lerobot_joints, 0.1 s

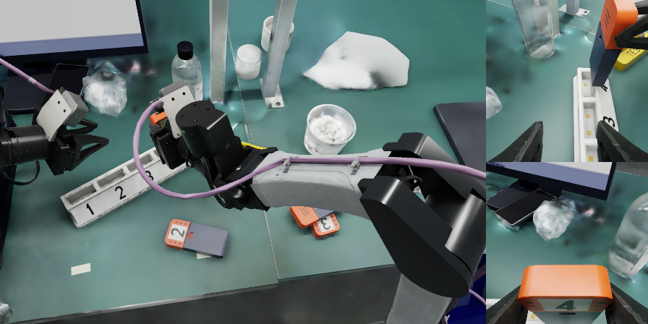R joints 43 109 62 23 14 5, 418 26 154, 81 43 -40, 47 -88 2, 53. L joints -4 102 58 -2 48 37, 413 157 142, 42 -77 -48, -88 -48 0, 37. Camera -1 -1 707, 49 -15 -86, -16 -98 8
{"right_j1.pos": 43.2, "right_j2.pos": 109.4, "right_j3.pos": 62.5, "right_j4.pos": 22.7, "right_j5.pos": 14.1, "right_j6.pos": 5.4, "right_grip.pos": 59, "left_j1.pos": -4.1, "left_j2.pos": 101.6, "left_j3.pos": 58.1, "left_j4.pos": -2.3, "left_j5.pos": 47.5, "left_j6.pos": 37.0, "left_grip.pos": 42}

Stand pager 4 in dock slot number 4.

{"right_j1.pos": 42.8, "right_j2.pos": 111.0, "right_j3.pos": 62.8, "right_j4.pos": 26.5, "right_j5.pos": 12.8, "right_j6.pos": 6.4, "right_grip.pos": 13, "left_j1.pos": -4.1, "left_j2.pos": 101.6, "left_j3.pos": 58.1, "left_j4.pos": -2.4, "left_j5.pos": 47.4, "left_j6.pos": 37.0, "left_grip.pos": 42}
